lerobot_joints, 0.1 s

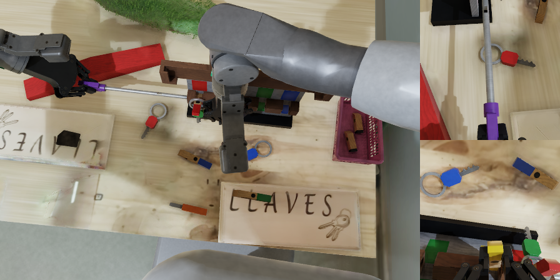R joints 99 -1 -115 -75 3 -32 63, 374 63 131, -4 0 -100, -27 96 0, 13. L joints -67 68 91 -62 -45 -18 -75, 410 353 92, 4 -71 -71, -100 -6 0, 10. Camera 130 53 841, 27 5 -96, 17 -99 0
{"right_j1.pos": 99.3, "right_j2.pos": -1.0, "right_j3.pos": -115.1, "right_j4.pos": -75.3, "right_j5.pos": 3.0, "right_j6.pos": -32.0, "right_j7.pos": 63.5, "right_grip.pos": 18, "left_j1.pos": -66.6, "left_j2.pos": 67.9, "left_j3.pos": 91.2, "left_j4.pos": -61.7, "left_j5.pos": -45.0, "left_j6.pos": -18.5, "left_j7.pos": -75.2, "left_grip.pos": 14}

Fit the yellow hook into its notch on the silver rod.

{"right_j1.pos": 98.8, "right_j2.pos": -2.0, "right_j3.pos": -115.0, "right_j4.pos": -73.4, "right_j5.pos": 6.4, "right_j6.pos": -26.4, "right_j7.pos": 65.3, "right_grip.pos": 0, "left_j1.pos": -66.6, "left_j2.pos": 67.9, "left_j3.pos": 91.2, "left_j4.pos": -61.7, "left_j5.pos": -45.0, "left_j6.pos": -18.5, "left_j7.pos": -75.2, "left_grip.pos": 0}
